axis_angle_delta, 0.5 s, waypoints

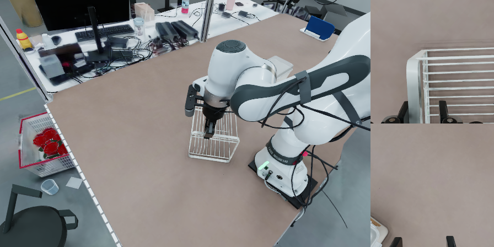R 524 -193 373, 25 17 -95, 57 -82 0, 49. L 219 748 171, 1 -2 -100, 66 -75 2, 33. Camera -51 1148 750, 46 -47 -75, -64 -76 8

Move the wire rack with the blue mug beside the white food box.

right position: 0.0 0.0 0.0; gripper: 4.8
left position: -0.3 1.1 -0.8; rotation: 0.33 0.67 0.66 1.4; gripper: 3.0
